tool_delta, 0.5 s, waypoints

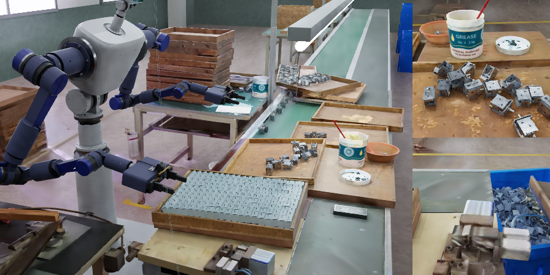R -92 631 1305, 91 16 -38, -39 -2 -92, 82. L 155 591 2129, 91 15 -39, -40 0 -92, 82. Base. Head 0 38. Camera 876, 0 34 94, 100 0 0

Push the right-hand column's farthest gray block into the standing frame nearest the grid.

R500500500500500500500 L500500500500500500500 B525501500
